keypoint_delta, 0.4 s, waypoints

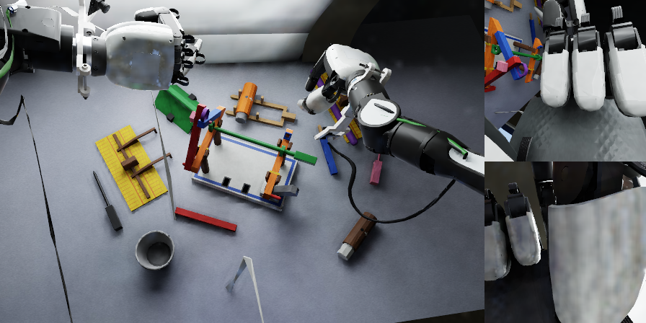R 126 679 435, -67 72 18, -33 -7 -94, 26, tips 23 100 80, 27 51 86, 23 74 8, 40 72 -2, 58 70 -13. L -124 505 431, 12 83 54, 98 -1 -21, 91, tips 30 -133 70, 34 -18 82, 15 -76 6, 30 -74 -6, 46 -72 -18. Camera 744, 0 92 40, 100 0 0

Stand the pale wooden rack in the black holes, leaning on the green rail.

R469496488537530495540536481t500499500i500500500 L500500500506500499494500501i500500500m500500500
